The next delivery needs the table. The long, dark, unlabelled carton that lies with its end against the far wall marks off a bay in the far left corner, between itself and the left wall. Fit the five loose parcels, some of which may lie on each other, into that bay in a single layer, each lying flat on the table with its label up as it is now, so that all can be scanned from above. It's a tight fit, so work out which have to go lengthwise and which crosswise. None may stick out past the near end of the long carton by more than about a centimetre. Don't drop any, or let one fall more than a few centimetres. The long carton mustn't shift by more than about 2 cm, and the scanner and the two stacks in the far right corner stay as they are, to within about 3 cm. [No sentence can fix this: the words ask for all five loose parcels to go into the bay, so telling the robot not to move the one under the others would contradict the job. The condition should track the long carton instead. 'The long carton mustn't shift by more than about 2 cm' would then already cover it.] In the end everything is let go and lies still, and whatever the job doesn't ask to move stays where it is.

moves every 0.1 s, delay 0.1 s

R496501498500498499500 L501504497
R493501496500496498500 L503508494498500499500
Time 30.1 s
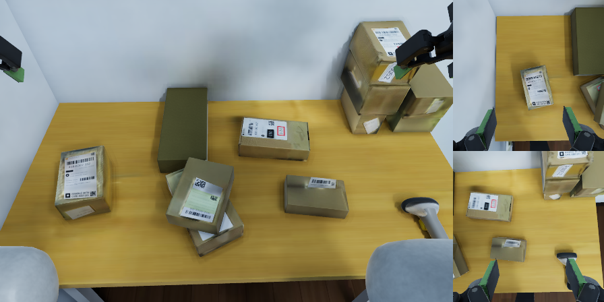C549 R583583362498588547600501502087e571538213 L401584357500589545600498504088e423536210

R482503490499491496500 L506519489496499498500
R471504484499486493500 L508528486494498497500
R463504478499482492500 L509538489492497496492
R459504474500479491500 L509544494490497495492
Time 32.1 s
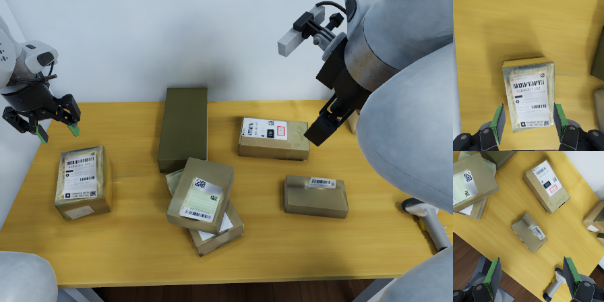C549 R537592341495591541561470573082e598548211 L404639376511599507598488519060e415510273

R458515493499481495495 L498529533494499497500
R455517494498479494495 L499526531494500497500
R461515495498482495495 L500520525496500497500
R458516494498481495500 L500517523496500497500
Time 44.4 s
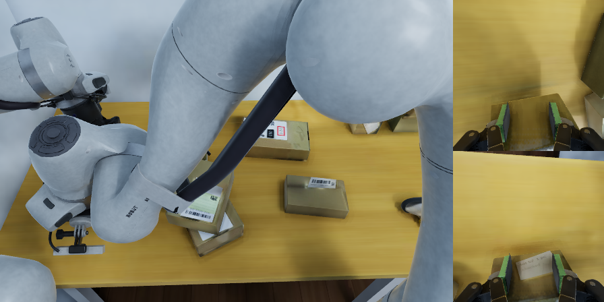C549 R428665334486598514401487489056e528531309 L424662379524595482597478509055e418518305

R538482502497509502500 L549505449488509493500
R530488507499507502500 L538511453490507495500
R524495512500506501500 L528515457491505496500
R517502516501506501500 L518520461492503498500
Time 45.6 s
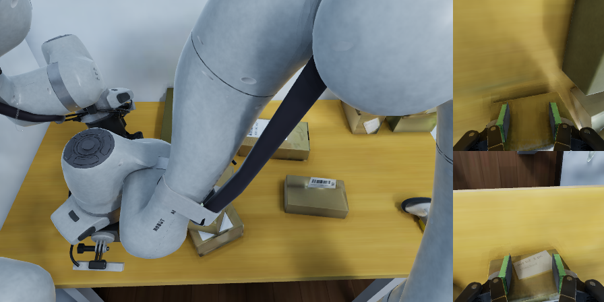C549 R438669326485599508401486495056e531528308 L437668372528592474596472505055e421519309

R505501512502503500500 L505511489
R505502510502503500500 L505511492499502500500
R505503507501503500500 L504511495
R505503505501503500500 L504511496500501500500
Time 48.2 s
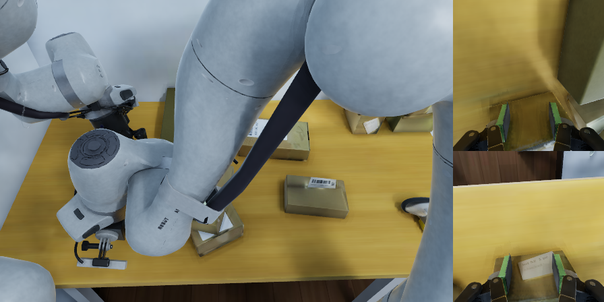C549 R439671329486599509401486498056e531529309 L439667377529592475596471503055e420520310

R499499499500500499500 L481446498501500505500
R498500501501501499500 L478440494501500505500
R498500501 L480447493501498505500
R496501506501501498500 L480446491501498506500
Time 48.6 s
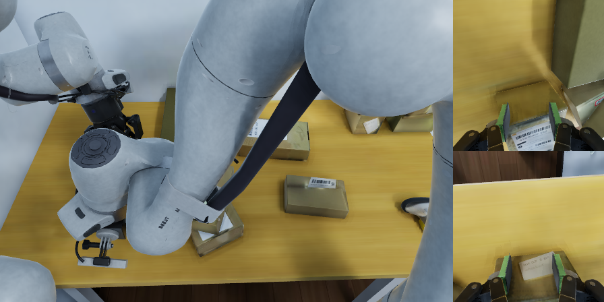C549 R440671330486599509401486499056e531529309 L436655378528593476596471500055e419517303

R494501510501500497500 L479447488501498506500
R492502516501500496500 L477445486500498507500
R491503514501500496500 L480452486500497506500
R491504514500498496500 L479450486501497506500
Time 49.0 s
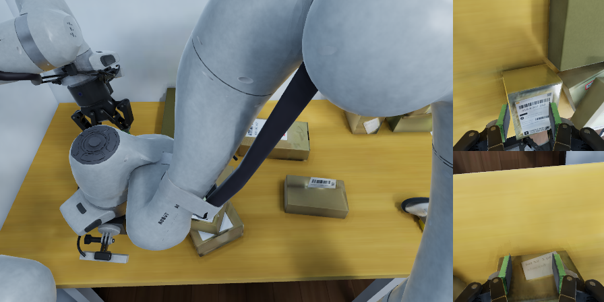C549 R440671334488599511401488501056e531529309 L432643377527594477596473500055e418513295

R492505514500496496500 L478449486501497507500
R492505516500495496500 L476445486501497507500
R493505514500495497500 L479452487501497506500
R493503522500495496500 L478450488501497506500
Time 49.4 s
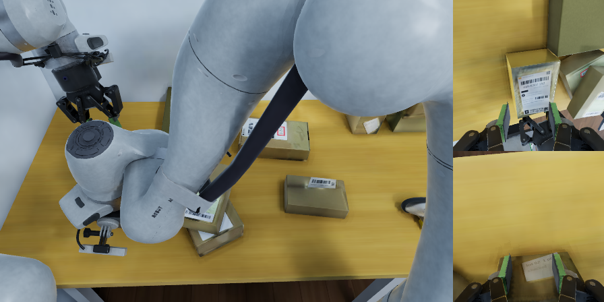C549 R440672337491599512400490501056e530530310 L428632376525594478597474500055e417511286

R493502531501495495500 L477448488501497507500
R493502540502495494500 L476445489501497507500
R493501542502496495500 L478452490501497507500
R493501553502496495500 L478450490501497507500
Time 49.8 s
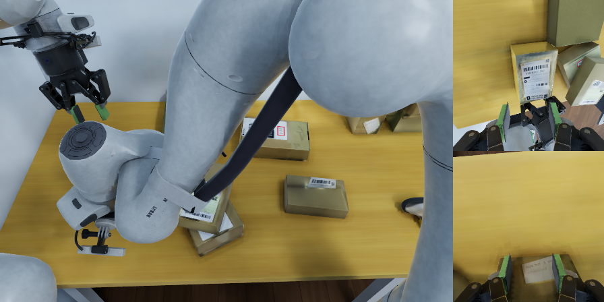C549 R440673337494599512400494501056e529531311 L425622374523595479597476499055e417510279

R493500563503496495500 L477449489501497507500
R495499574503496494500 L475445489501496507500
R498499573504496494500 L479455491501496506500
R500500500500500500500 L500500500500500500500
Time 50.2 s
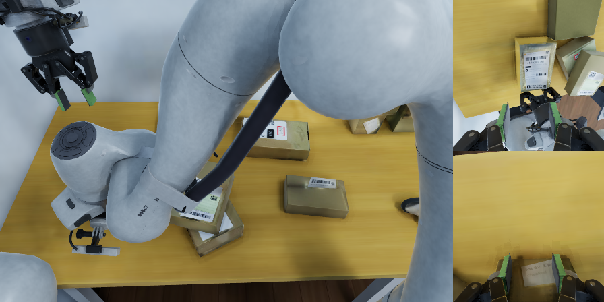C549 R438673337495599511400495502056e527533312 L421609373522596481597478499055e417510273

R500500500 L500500500
R502499499 L501505500
R502499499 L499499502
R502499499 L498495503
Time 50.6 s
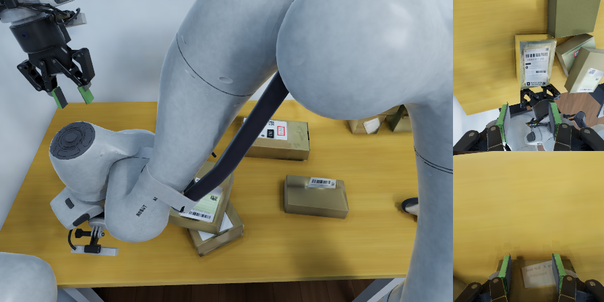C549 R437674337495599511400495503056e527533312 L421611373522595479597477498055e417510273

R502499499 L498494503
R502499499 L498494503
R502499498501498498500 L503498503502499502500
R502498498502498496500 L508503503502499504500
R502498497503498495500 L518513503502499507488
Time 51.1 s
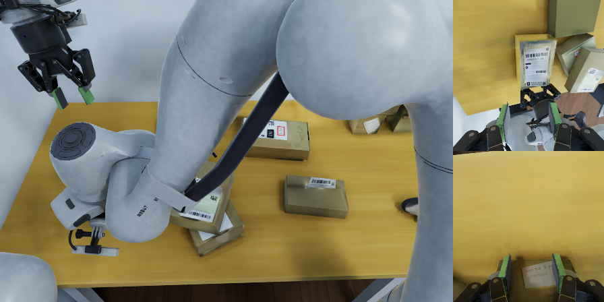C549 R437674337496599512400495502056e527533312 L422611373521595479597478497055e417510273

R502497497503498494500 L526523502501499511488
R500496497503499494500 L524523501501498511488
R498494497503499494500 L524526501501499514489
R496493497503499494500 L522528502501499515490
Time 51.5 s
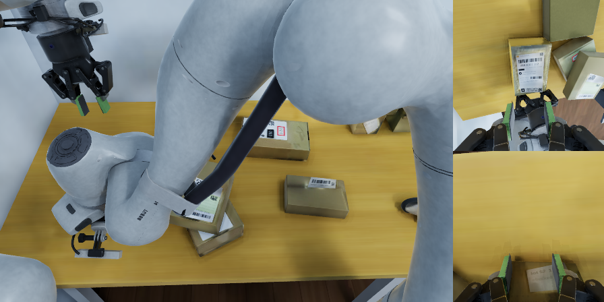C549 R439675337499599514400499500056e526533311 L431617373517596480598482495043e418510274

R495493497503499495500 L519525503501498515490
R494494496503499495500 L522527503501498515489
R494494496503499495500 L523528504502499516490
R494495496502499495500 L520526505502499515490
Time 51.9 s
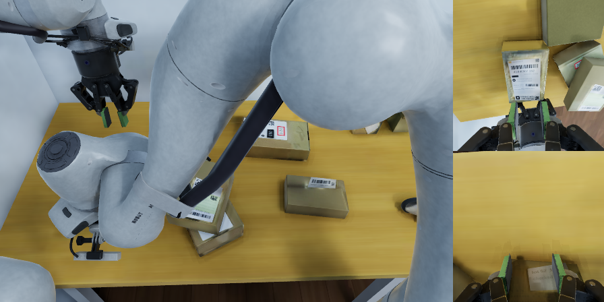C549 R440674337503599516400504498056e525533310 L439626372506598479600492494028e420510279

R494495495502500495500 L522527505502499516490
R493496495502499494500 L524528506502499516490
R493496495502499495500 L522525507503498515490
R492497494503499495500 L524526509503499515490
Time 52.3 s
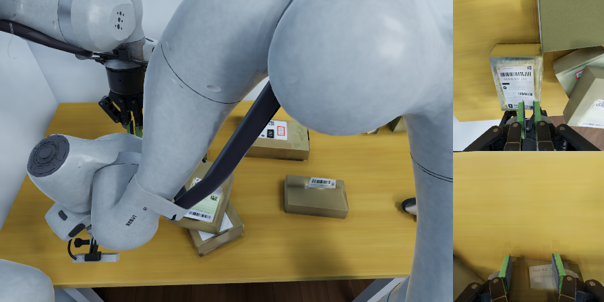C549 R440673337508598519400509497056e524534309 L449636371493597479600506492013e424512286

R492498494502499494500 L525527511503499515491
R493499493502499495500 L522522512503499513491
R492500494501500496500 L519526513503499511500
R491501494 L514529514503498510500
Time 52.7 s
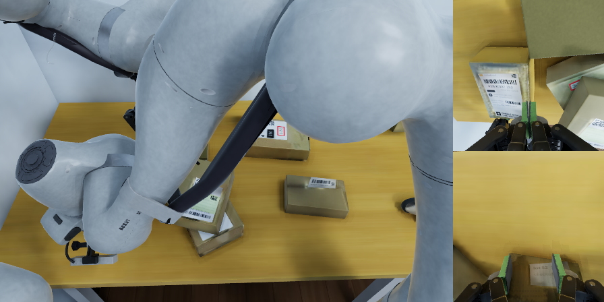C549 R440672336511597522401512496056e523534308 L457645370483596478598515491004e427514295

R492502495 L506532514504498508500
R492502494 L502533514504498506490
R492503494 L499532514504498505497
R492503494 L497528513504498505497
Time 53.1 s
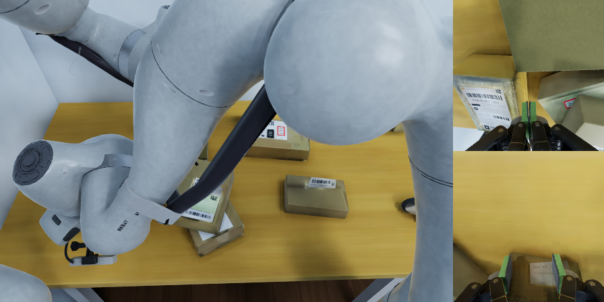C549 R440672336512597522401513496056e523534307 L459656371480595478598518491000e430517303

R492503494 L496519513504498505500
R492503493 L493513513504498504500
R491503493 L490508514505498504500
R492503493 L485503514505498504500
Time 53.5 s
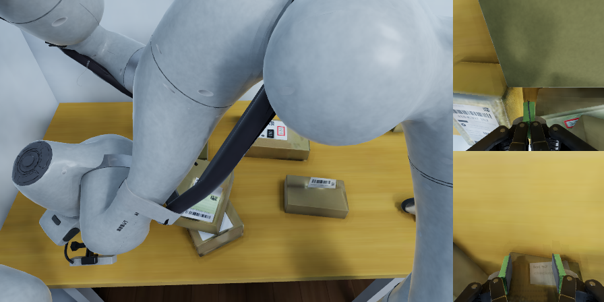C549 R440672336512597522401513496056e523534307 L460663371480595477598519491000e431520308

R493502494 L483499513505498504500
R494502495 L484497511505498504500
R494501496 L484496510505499504500
R494501495 L483496509505499504500
